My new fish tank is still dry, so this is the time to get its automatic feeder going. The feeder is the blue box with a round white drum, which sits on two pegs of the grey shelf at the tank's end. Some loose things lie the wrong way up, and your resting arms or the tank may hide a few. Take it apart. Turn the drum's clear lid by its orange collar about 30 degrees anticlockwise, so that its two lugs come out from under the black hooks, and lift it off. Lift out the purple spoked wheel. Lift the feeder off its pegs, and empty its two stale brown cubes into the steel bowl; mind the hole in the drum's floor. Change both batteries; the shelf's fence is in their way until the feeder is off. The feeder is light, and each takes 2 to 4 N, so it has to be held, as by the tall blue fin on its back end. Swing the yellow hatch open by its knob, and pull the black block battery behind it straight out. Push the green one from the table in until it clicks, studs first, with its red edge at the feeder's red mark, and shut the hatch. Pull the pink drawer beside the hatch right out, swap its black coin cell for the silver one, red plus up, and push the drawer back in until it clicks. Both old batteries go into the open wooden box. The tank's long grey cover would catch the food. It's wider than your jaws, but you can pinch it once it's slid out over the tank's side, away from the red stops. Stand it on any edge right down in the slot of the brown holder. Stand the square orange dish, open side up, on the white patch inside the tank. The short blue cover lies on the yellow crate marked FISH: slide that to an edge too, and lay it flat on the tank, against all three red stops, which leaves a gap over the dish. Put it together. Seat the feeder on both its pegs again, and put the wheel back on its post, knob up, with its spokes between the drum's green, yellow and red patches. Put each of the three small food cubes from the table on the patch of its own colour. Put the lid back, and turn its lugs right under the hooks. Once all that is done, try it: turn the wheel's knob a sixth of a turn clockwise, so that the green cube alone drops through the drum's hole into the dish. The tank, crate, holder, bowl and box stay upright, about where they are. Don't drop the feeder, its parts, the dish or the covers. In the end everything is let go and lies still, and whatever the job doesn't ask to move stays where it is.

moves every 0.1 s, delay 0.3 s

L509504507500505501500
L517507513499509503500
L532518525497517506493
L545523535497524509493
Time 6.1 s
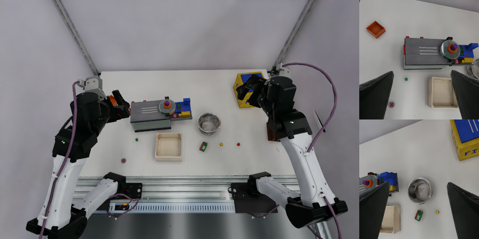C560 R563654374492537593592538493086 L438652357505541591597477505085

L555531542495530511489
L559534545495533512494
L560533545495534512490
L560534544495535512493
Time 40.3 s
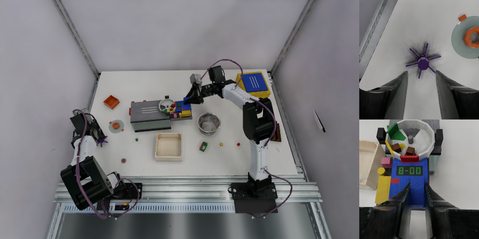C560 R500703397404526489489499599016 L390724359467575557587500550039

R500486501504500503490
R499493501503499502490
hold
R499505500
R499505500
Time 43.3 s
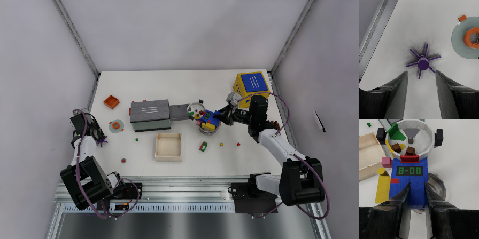C560 R540697370418524552553498585016 L390724359467575557587500550039

R509511500467513531490
R501503499465508534490
R497503495461507534490
R496502495458507533490
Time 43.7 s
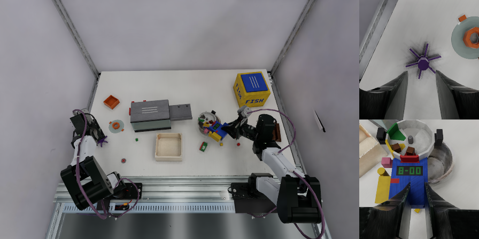C560 R547709365425526561566527570016 L390724359467575557587500550039

R498500497455509530490
R499498499453510528490
R501497499450512525490
R501498497447514523490
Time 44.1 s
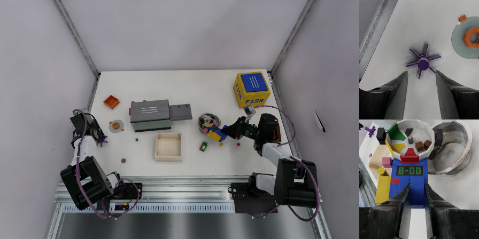C560 R546712362421526555556565551016 L390724359467575557587500550039

R501494498446516522490
R501491499445518521490
R503491502446520521490
R504493504446523520490
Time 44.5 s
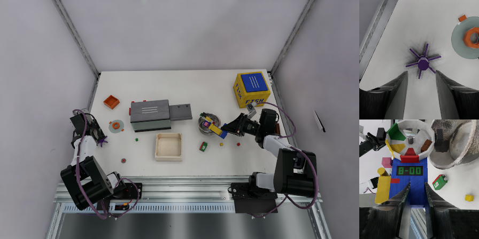C560 R546709363419530550542590514016 L390724359467575557587500550039

R505498504449525517490
R505501505452525515490
R505502505458525512490
R504500505463524510490
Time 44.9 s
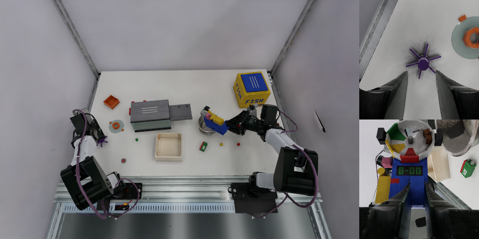C560 R546704364419536546523592469016 L390724359467575557587500550039

R504498504471520507490
R503496503477517505490
R502497503483513503490
R501499502487510502490
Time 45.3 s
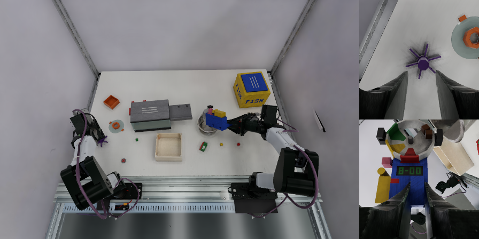C560 R547703365424545546501573431016 L390724359467575557587500550039

R501500502491508500490
R502501502494506499490
R502501502496505498490
R502501502497504498490
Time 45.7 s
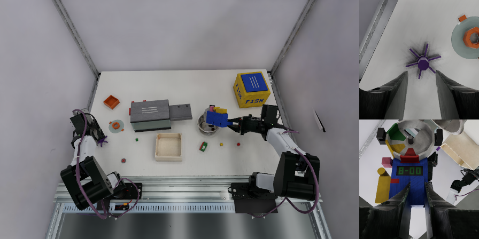C560 R547702366425547546493564423016 L390724359467575557587500550039

R502501502498504497490
R502501502498504497490
R501501501499503497490
hold
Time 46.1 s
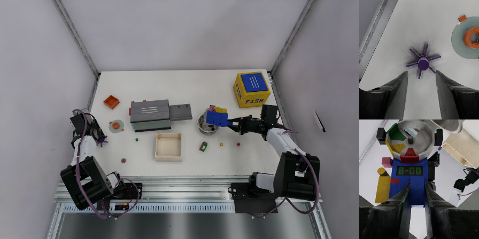C560 R547702366426548546491562422016 L390724359467575557587500550039

hold
hold
hold
hold
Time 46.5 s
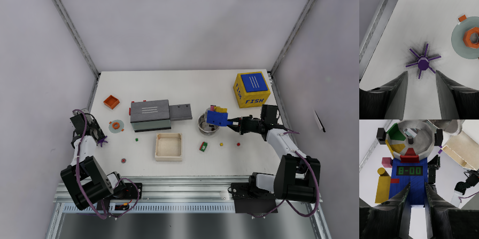C560 R547702366428550548491562422016 L390724359467575557587500550039

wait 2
R499498499511493497490 L515498497499501493500
R499497498522485494490 L530495495497503487500
R499497498533479490490 L552483495498506479500
R499497498541474488490 L569472496500508472500
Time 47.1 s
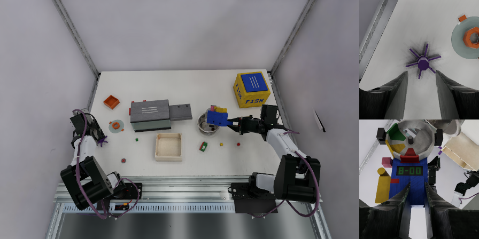C560 R547702366428551548491561422016 L390724359467575557587500550039

R500497499546474486490 L580462497502509467500
R501496499549475484490 L586459496501509464500
R502498500551477483490 L589459496500510463500
R501502498551479482490 L590459496500510462500
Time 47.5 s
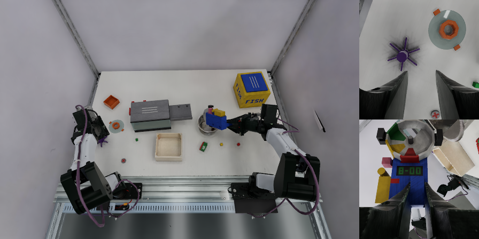C560 R546703365425546547509578438016 L401718361482578560590488543039

R502505497550482481490 L590459498500510461500
R502507495549484480490 L589457500501510461500
R503502497548488478490 L590457502503511460507
R504499501546491476490 L591457505504512460507
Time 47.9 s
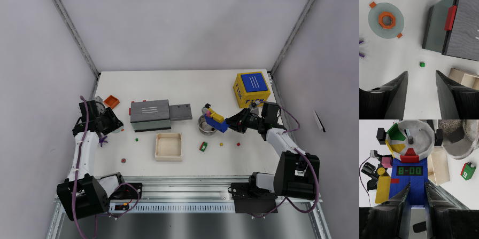C560 R547702366422537550532593480016 L425704365512574566587460529039

R506492507541498471490 L592458508507512459508
R507488514537505466490 L592459510508513458500
R507480521534511461490 L589469508506513459505
R510474525532516459490 L585477507504514460500
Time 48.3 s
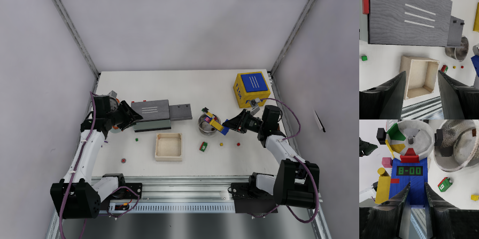C560 R547702365423530556549584522016 L452692367544562565572433516046

R511468529530518460490 L578481506504513462506
R513464531530520461490 L573480504504512464505
R513470528526518468490 L567480502505511465508
R513474525522516473490 L563478501505511466505
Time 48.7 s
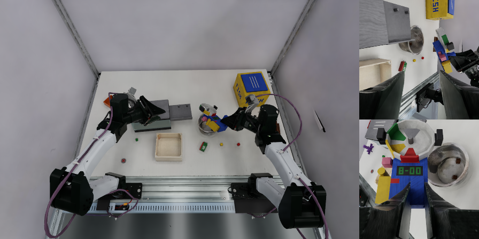C560 R544692368435530570574547548016 L482686369573535559543410501051

R514479522518514479490 L557484500503510470506
R513479519516512484490 L551488500502509473500
R510480517514509488490 L541491501500506480500
R509482515512507492490 L534490505500504485500
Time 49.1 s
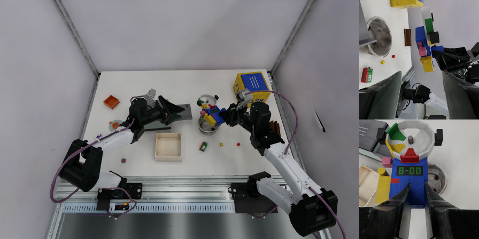C560 R542686371447530579585520549016 L501686371585515551519402498059

R508483514510506494490 L524485509501501490500
R507484513508506496490 L518484510502500493500
R507485512508505497490 L511489507501499495500
R506486512507505498490 L509494506500500497500
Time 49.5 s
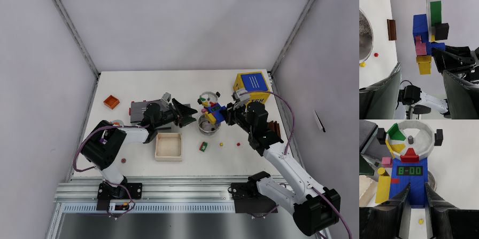C560 R542684372453530583588507547016 L515689371590504543504400500061

R506488511507505499490 L505497504
R506488511507505499490 L503497503
R505488511507504499490 L501497501
R503488509506503500490 L501498501
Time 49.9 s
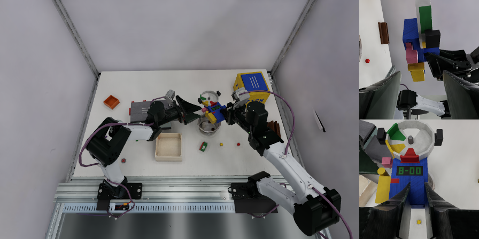C560 R543683373454530584588505547016 L519686373590499543500400498061

R501489507505502501490 L501498501
R500490504504501501490 L501498501
R499493502
R499498500
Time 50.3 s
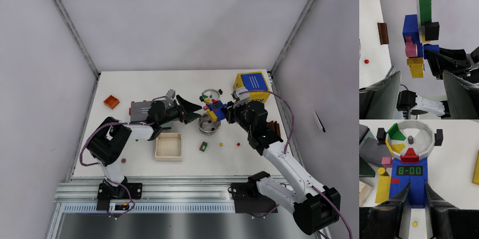C560 R544682375458528586590502544016 L519686373590499543500400498061

hold
R499502498
R499503498
R500503498
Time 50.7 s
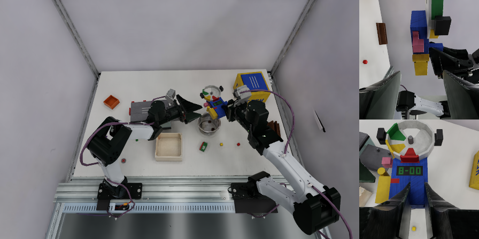C560 R544680376458524588590501543016 L520686373590499543499400499061

R500502499
R500503499
R500503499
R500502499
R500502499
R495500499500501500490
R490497499500503500490
R484497497
R485496498500503501490
R489497500500504502490
R496497502499505502490
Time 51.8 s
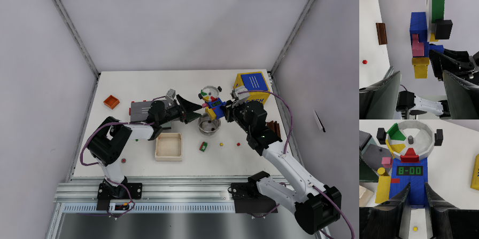C560 R541679375457524587590500544016 L520685373590498543499400499061

R497497502500505502490
R496496501500504503490
R495497500500503503490
R495498500500502503490
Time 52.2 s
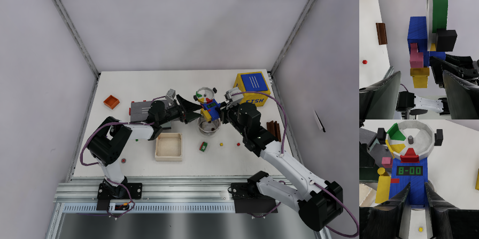C560 R537680373457525587590499545016 L520685373590498543499400499061

R495498500499502503490
R494498500499502503490
R495498500499502503490
R498498502500502502490
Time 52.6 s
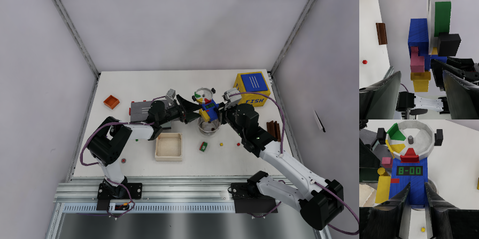C560 R535679373457525587590499545016 L520685373590498543499400499061

R500497503500503502490
R501497503500503502490
R501496503500503502490
R501496503500502502490
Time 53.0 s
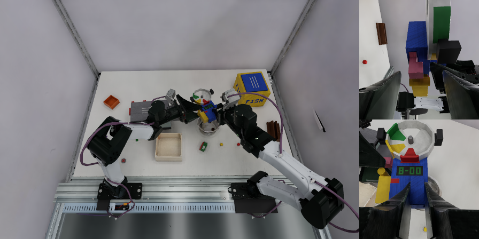C560 R534680372456525586589500545016 L520685373590498543499400499061

R501497502
R500498501
hold
hold
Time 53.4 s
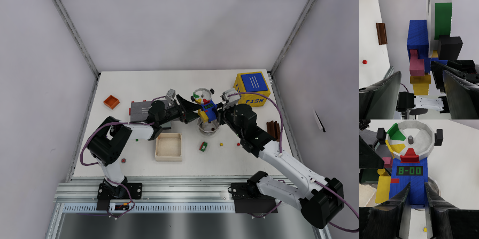C560 R534679372457525587590500544016 L520685373590498543499400499061

hold
hold
L500501500500500500460
L500500500500500500460
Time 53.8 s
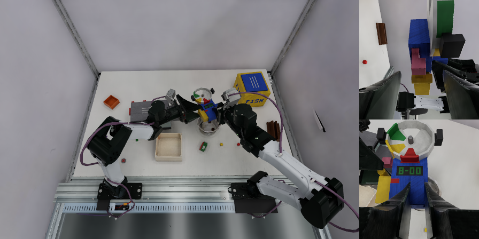C560 R534679372458525587590501543016 L520685373590498543499400499061

L500500500500500500460
L500500500500500500472
L500500500500500500472
L500500500500500500472
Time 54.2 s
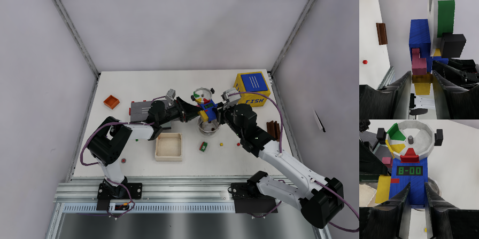C560 R534679372458525587590501543016 L520686373590499543499400499029

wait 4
L495500494
L490500488
L487500481
L484500476500499500490
L486499472
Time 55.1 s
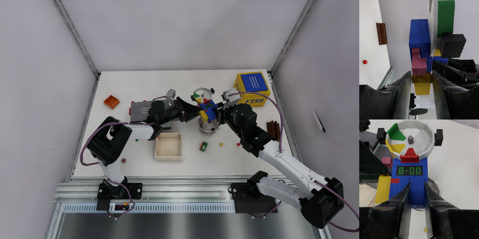C560 R534679372458525587590501543016 L520686373590499543499400499029

L489499471
L494500470
L497500469500500500490
L502500468
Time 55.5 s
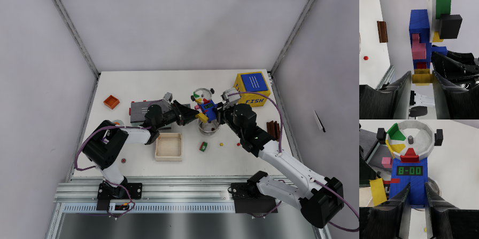C560 R534680372458525587590501543016 L516686369589498545499400499029

L505500466
L510500467
R497499499 L512500469
R495500498500497501490 L508500479
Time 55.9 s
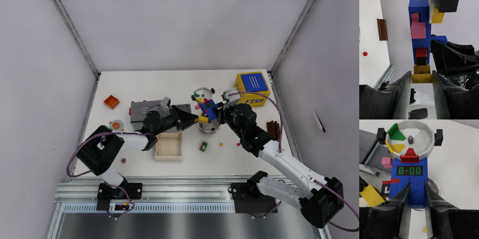C560 R535679373460525588591501542016 L515686363588498547499400499029

R494500497500497501490 L505500486
R495500498500497501490 L502500493499497500490
R496500498 L503500494499497500490
R496500498 L501501495499497500490
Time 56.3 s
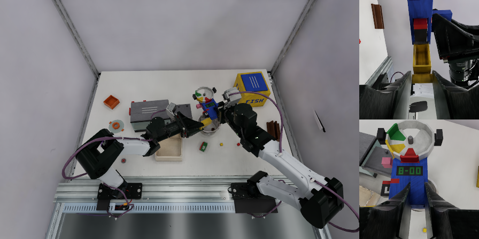C560 R535679373461525589591500540016 L521686353591498542498400499029

R498500499 L500501498499497500490
L500500499499497500490
L501500499499497500490
L500500500499497500490
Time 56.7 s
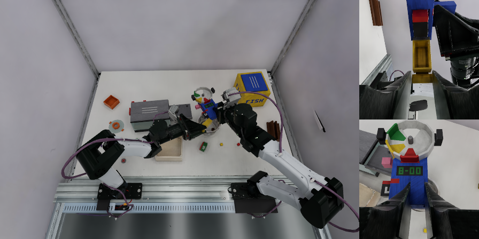C560 R534679373458525588590500543016 L523686350591498541498400499029

L501500500
R502501501 L502500499
R502500501
R502501501
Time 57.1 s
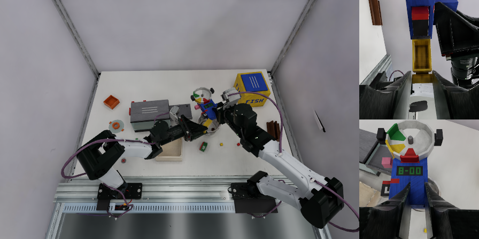C560 R534679373457525587590500544016 L524686349591498542498400499029

R502501501
R502501501
R502501501
R502500501
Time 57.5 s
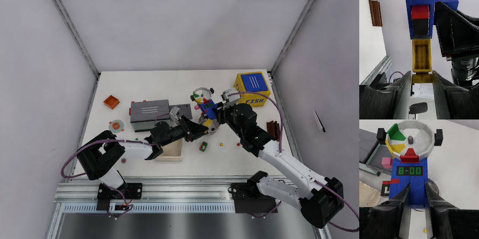C560 R534679372457525587590500544016 L525686349590498543498400499029

R502500501
hold
L499500500500500500532
L499500500500500500532
L499501500500500500530
R502504499
R503508499499500495490
R504508499499500495490
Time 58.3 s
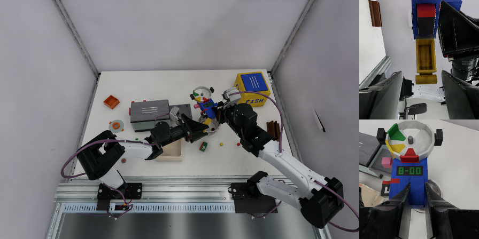C560 R533678373457522588590504543016 L525686349590498544498400499058

R503508499499500495490
R503508499498500495490
R503508499498500496490
R509509500498498496490 L491502495500501501500
R514509501498497497490 L483502489500502501500
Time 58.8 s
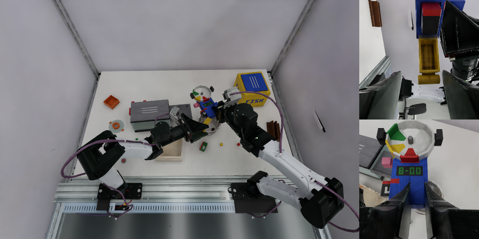C560 R533677373457521588590504543016 L525686349590498544498400500059

R520507503498497498490 L469503487500503502500
R522506504 L459501489500503501500
R512504501499497500490 L467501493500503501500
R506504500499496500490 L486504508500503502500
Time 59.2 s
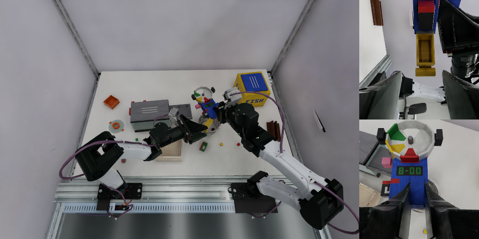C560 R536679373458524587590501543016 L523686348590499543498400500059

R503505499498496500490 L504507521499503504500
R503503500499496501490 L509509526498502504500
R505503501499498500490 L515505530499501503493
R504503500 L517503524500502502493
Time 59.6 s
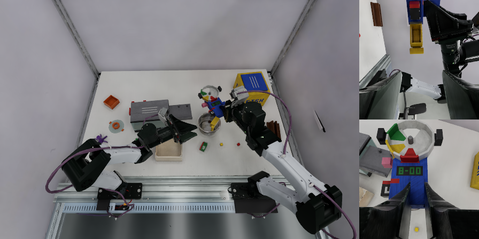C560 R542679375459524588591500542016 L513684348590497544497400499059

R502502500 L520503522500502502495
R502502500499499501490 L515504517
R501502499 L512504514
R500502499 L510503512
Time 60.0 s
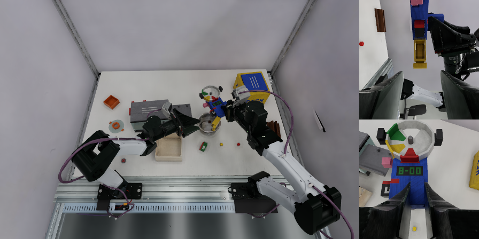C560 R544680376459524588590500543016 L517685357589499545499400500053

R499502499 L510503512
R500502499 L509504511
R500502499 L508505510
R499502499 L508505510
